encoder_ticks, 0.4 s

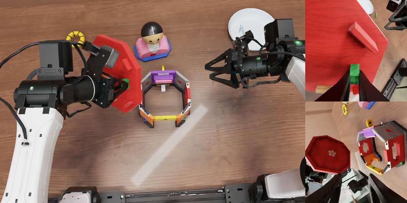R joints -2 94 72 -58 -62 24, 329 -114 210, 16 86 -49, -27 -44 -85, 40. L joints -3 74 69 -57 41 16, 287 124 250, 32 -69 -65, -58 -69 44, 12. Camera 30 52 850, 33 0 -94, -6 -100 -2
2026,3117,2872,1387,1346,2317,40,2011,2889,2833,1400,2514,2229,12

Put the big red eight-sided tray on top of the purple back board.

2026,3117,2872,1388,1346,2317,39,1926,2815,2743,1625,2625,2062,0
